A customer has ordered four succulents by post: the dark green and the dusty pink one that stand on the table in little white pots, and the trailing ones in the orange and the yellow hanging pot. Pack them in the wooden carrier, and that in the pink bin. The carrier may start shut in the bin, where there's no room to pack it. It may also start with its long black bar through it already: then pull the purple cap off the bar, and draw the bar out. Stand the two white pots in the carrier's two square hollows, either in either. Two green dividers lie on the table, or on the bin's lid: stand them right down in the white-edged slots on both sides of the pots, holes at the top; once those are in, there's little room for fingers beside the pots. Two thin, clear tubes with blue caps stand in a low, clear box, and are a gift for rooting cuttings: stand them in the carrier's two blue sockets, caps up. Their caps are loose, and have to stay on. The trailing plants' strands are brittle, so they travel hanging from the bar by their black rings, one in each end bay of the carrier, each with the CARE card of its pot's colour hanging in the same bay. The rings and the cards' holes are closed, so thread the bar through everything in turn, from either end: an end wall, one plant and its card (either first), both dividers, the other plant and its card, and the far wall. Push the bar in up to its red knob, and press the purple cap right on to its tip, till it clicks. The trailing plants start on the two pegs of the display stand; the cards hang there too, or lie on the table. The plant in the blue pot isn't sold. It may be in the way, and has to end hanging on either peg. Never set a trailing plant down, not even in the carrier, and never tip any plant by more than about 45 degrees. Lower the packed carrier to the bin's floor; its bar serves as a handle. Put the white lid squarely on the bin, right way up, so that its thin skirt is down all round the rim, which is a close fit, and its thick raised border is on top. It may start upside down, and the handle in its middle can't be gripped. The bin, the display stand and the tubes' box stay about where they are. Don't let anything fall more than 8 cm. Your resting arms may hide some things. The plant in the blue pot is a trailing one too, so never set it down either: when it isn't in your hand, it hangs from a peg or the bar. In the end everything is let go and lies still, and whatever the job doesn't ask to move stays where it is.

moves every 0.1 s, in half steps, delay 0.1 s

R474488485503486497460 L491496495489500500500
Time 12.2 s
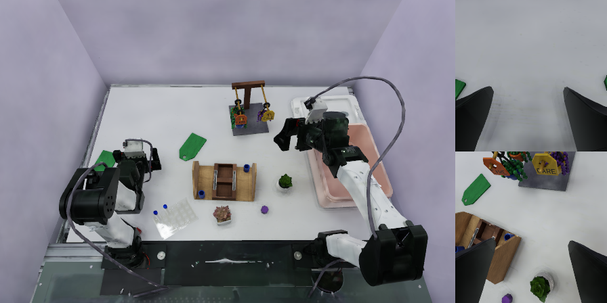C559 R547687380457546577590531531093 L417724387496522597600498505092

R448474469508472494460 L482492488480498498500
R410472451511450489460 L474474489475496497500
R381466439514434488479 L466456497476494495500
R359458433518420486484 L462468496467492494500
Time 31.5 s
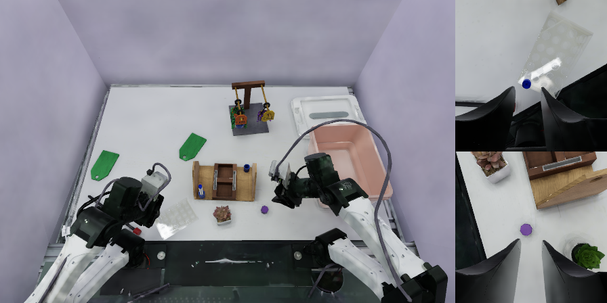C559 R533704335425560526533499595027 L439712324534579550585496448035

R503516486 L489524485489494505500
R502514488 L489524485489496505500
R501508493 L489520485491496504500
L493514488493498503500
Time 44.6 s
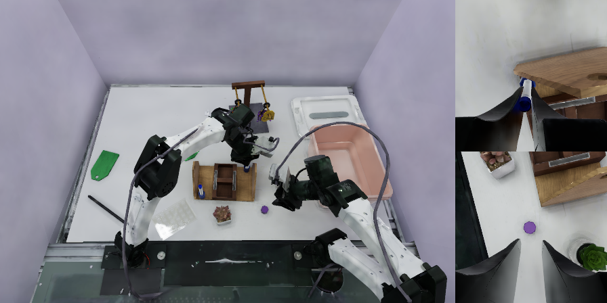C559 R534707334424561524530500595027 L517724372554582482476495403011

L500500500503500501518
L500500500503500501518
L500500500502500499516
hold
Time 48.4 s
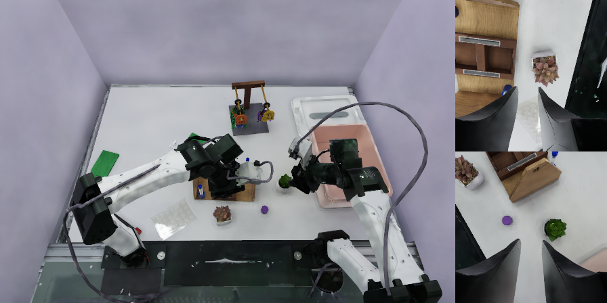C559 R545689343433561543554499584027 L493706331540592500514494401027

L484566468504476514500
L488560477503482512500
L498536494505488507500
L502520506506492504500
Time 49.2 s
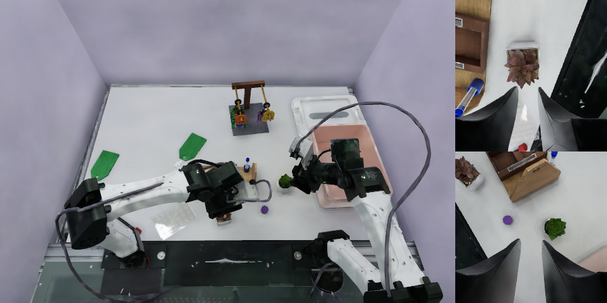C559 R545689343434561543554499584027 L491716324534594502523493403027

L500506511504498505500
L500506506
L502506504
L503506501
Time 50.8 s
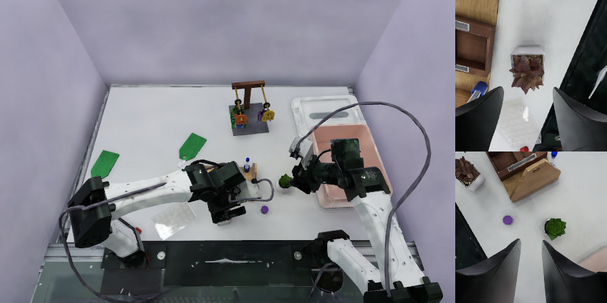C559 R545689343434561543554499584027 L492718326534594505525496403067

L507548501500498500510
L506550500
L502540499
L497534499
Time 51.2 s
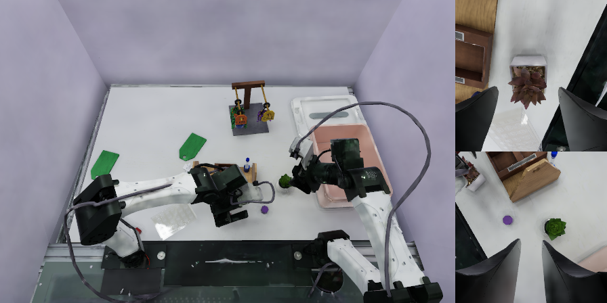C559 R545689343434561543554499584027 L494724326534594505525496403079

L497530497
L494532496
L491536495497498503500
L491534495
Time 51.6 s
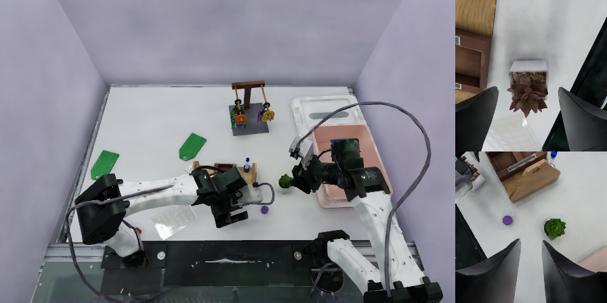C559 R545689343434561544554499584027 L494726326535594505525496403079

L493534494
L491530493
L491524493
L491518493
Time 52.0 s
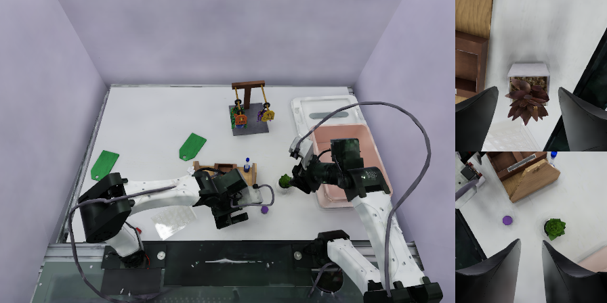C559 R545689343434561544554499584027 L494729326534594505525496403079

L491516495
L491516493
L491514493
L496508495
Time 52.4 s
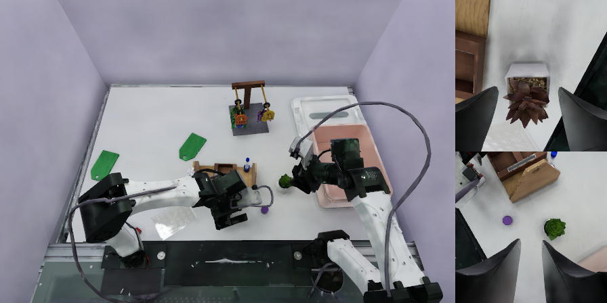C559 R545689343434561544554499584027 L493730326533594504525496403079

hold
hold
hold
hold
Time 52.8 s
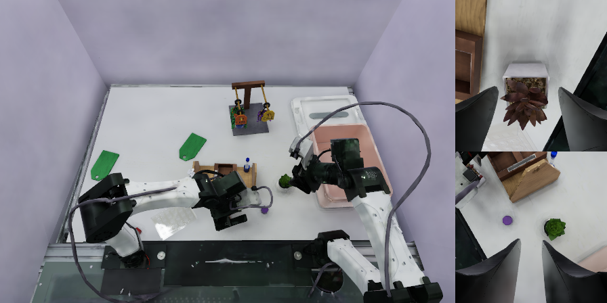C559 R545689343434561544554499584027 L493731326534594504526495403079

hold
L498500501499500503460
L498500501499500503460
L498500501499500503460
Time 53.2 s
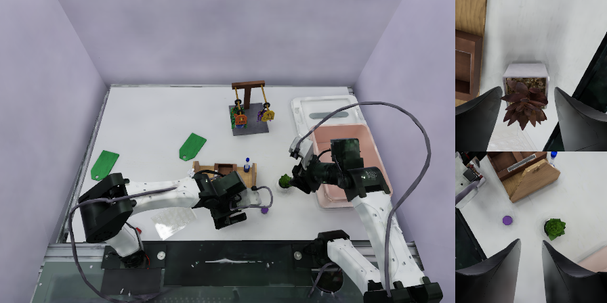C559 R545689343434561544554499584027 L493731326534594504526495403051

L498498501501500502460
L498498501501500502460
L498498501501500502460
hold
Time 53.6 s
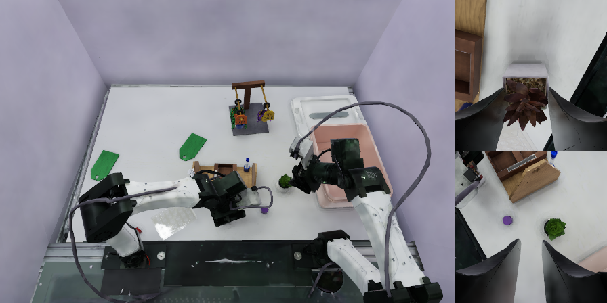C559 R545689343434561544554499584027 L493731326533594504526495403051

hold
hold
hold
hold
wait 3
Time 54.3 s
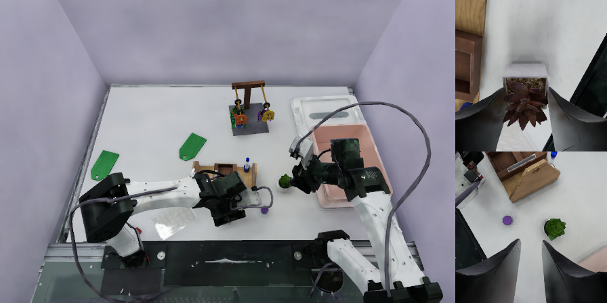C559 R545689343434561544554499584027 L493731326533594505526496403051

hold
hold
L497472499
L492444497
L489418500498502501490
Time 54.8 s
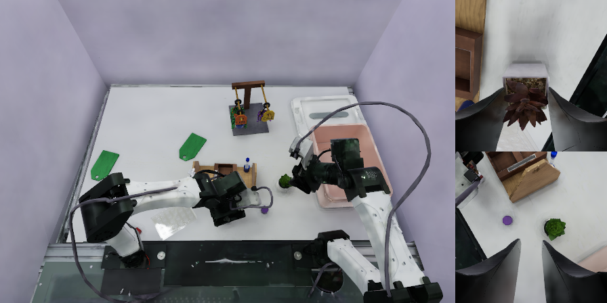C559 R545689343434561544554499584027 L491730325530595504526496404051

L490398506499504498490
L496386528500514496490
L498384546500522496490
L501412569501526493490
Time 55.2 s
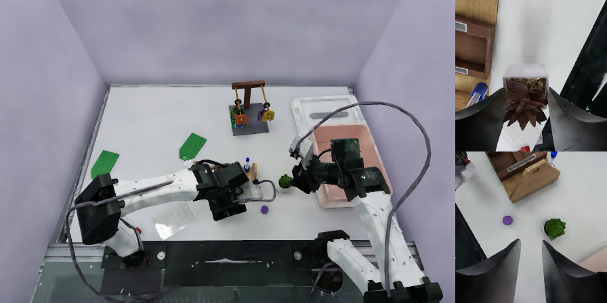C559 R545689343434561544554499584027 L492717328530595505525497403051

L505446576501530491490
L507482575500532494490
L508500551497530497490
L515494557499528492490
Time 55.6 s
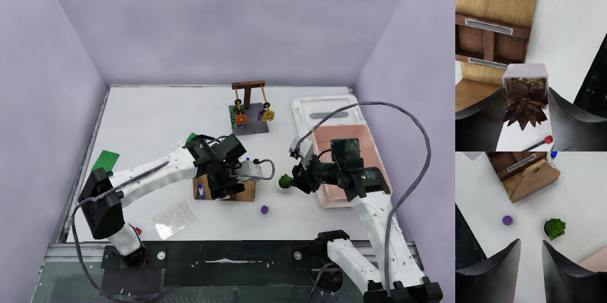C559 R545689343434561544554499584027 L491709342530595504516499401051

L518488564500528489490
L517486573501524487490
L517490584501524487490
L515492583502524488490
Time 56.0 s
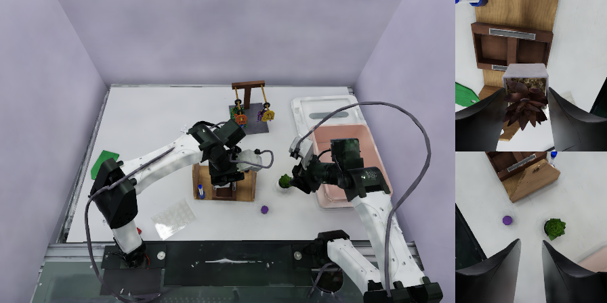C559 R545689343434561544554499584027 L492708352531595502509499400051

L517492562502522488490
L521498565503520486490
L523506560505518485490
L523504551505516485490
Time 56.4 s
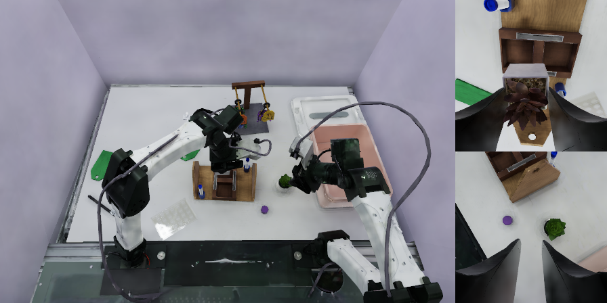C559 R545689343434561544554499584027 L493709363532595502502501400051

L522518536503512486490
L523524523503510486490
L525528518502508484490
L521534515501506487490
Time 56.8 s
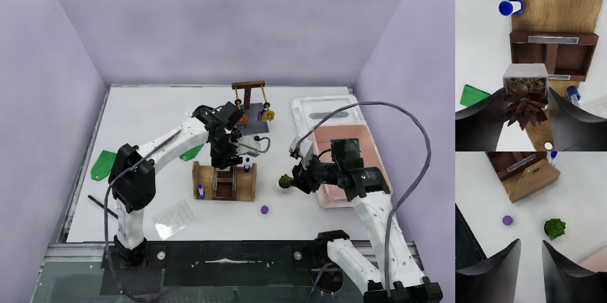C559 R545689343434561544554499584027 L494712368532595501499502400051

L515536509498504490490
L513530505498504490490
L512524504498504490490
L512522504498504490490
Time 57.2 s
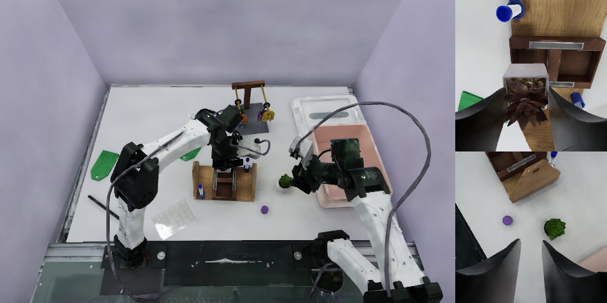C559 R545689343434561544554499584027 L494717368532595500499501400051

L512522504498504490490
L512524502498504490490
L509520501498504490490
L512514502498504490490
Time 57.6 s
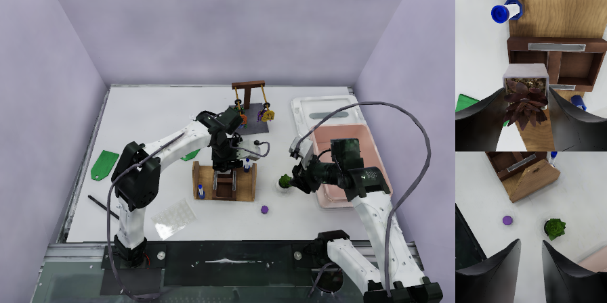C559 R545689343434561544554499584027 L494720368532595500499500400051

L512508504499504487490
L512506504499504487490
L512506504499504487490
L512504504498504490490
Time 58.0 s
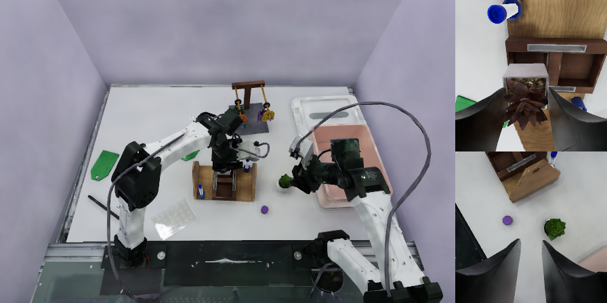C559 R545689343434561544554499584027 L494721368532595500499500400051

L510500504498504490490
L510498502499504492490
L507500501
hold
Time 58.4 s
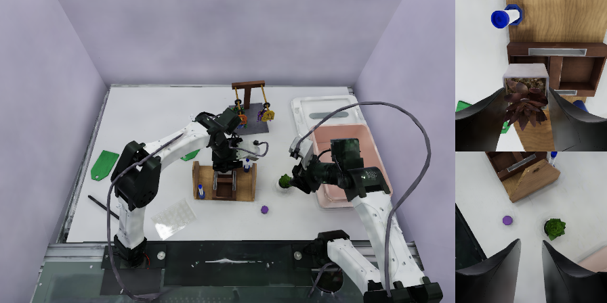C559 R545689343434561544554499584027 L495721369537593499497500400051

hold
hold
L497502497
L497502499
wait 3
L497506499
L498512496498500505490
L498512496
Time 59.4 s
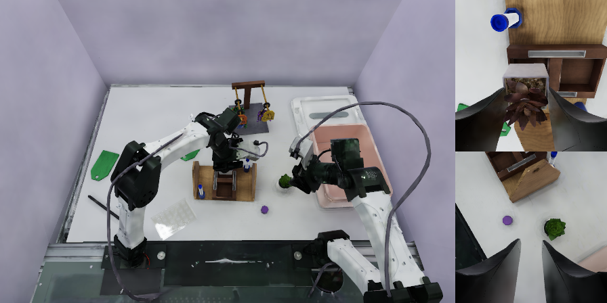C559 R545689343434561544554499584028 L496721369537593498496499400051

L498516496
L500514496498500505490
L500510496
L500514496
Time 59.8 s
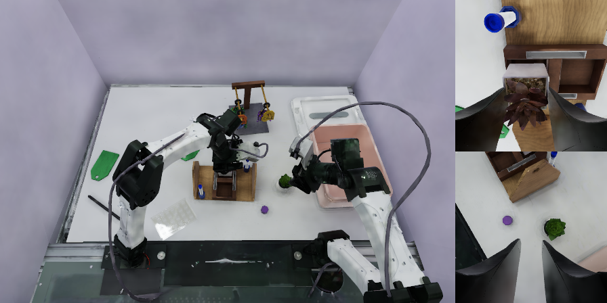C559 R545689343434561544554499584028 L495723368536593496496498400051

L500516496498500505490
L500512496
L501516497
L502516499
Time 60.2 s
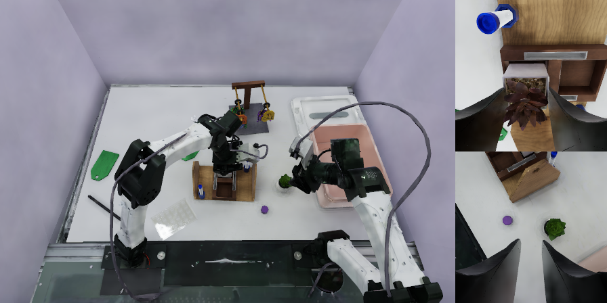C559 R545689343434561544554499584028 L495726368534594495496496400051

L502512499
L504514500
L505518502
L506516504
